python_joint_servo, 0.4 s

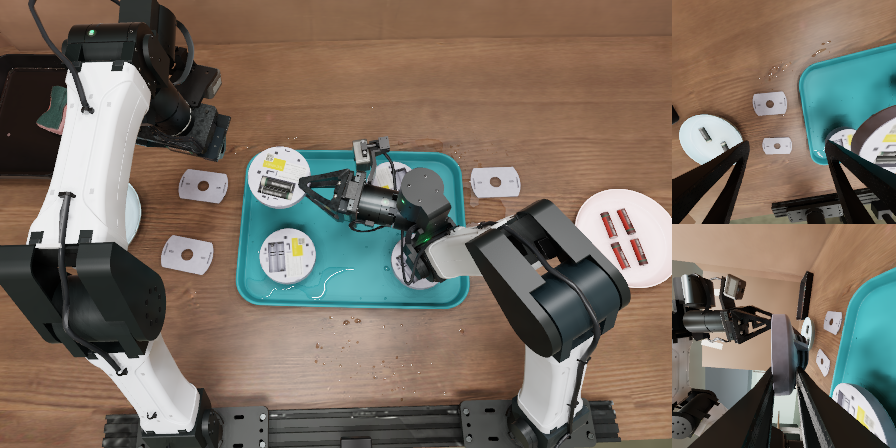R joints 29 119 45 72 -45 82, 355 80 149, 28 96 -2, 11 -5 -99, 23. L joints 0 116 113 -81 2 15, 412 245 185, 11 -3 -99, -27 -96 0, 77. Camera 63 35 809, 33 0 -94, -3 -100 -1
right.servo_j([0.506, 2.085, 0.792, 1.264, -0.777, 1.434])
right.gripper.move(0.023)
left.servo_j([-0.007, 2.026, 1.978, -1.407, 0.026, 0.268])
left.gripper.move(0.077)

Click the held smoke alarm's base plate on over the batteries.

right.gripper.move(0.000)
left.servo_j([0.034, 2.147, 1.942, -1.326, 0.014, -0.665])
left.gripper.move(0.078)
